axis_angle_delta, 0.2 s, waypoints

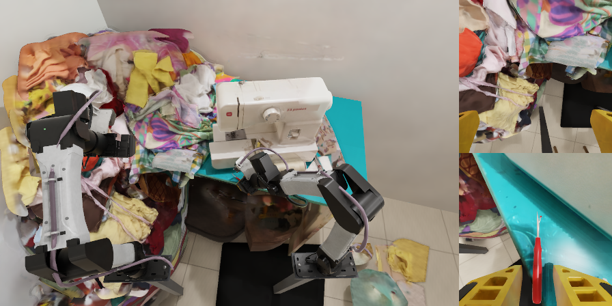R 310 -50 21, 42 47 -78, 75 -66 0, 24. L 275 351 303, 48 0 -88, 0 -100 0, 94. Camera -140 27 888, 56 -2 -83, -2 -100 2

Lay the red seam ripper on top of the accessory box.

right position: 0.5 0.5 -0.9; rotation: 0.79 -0.06 -0.61 0.1; gripper: 2.4
left position: 0.0 0.0 0.0
